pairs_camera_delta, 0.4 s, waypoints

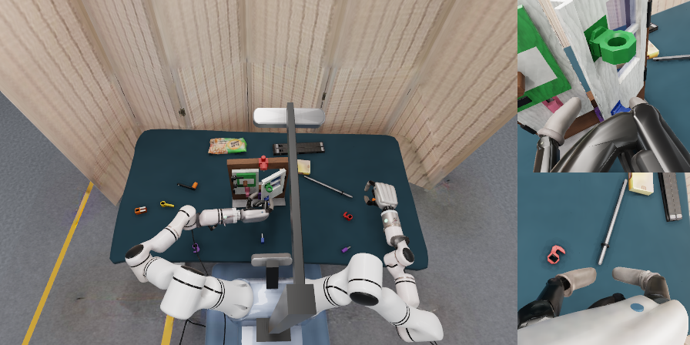R 445 88 1203, -31 6 95, 15 -98 11, 18, tips 14 96 115, 4 117 149, -8 78 94, -25 82 77, -43 76 77. L 16 101 1174, 22 -49 85, 92 40 -1, 49, tips 22 90 125, 44 131 144, 34 75 79, 51 74 70, 61 80 51. Camera 1255, 0 -51 -86

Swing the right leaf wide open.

R: position x=+0 y=+0 z=-1 rotation rx=+0.0 ry=-0.3 rz=-0.3 grip=+5 thumb thumb_x=+0 thumb_y=+0 thumb_z=-1 index index_x=+0 index_y=-1 index_z=+0 little little_x=+0 little_y=+0 little_z=+0 | L: position x=+0 y=-2 z=+4 rotation rx=-1.0 ry=+0.7 rz=+5.7 grip=+6 thumb thumb_x=+0 thumb_y=+0 thumb_z=+0 index index_x=+0 index_y=-1 index_z=+0
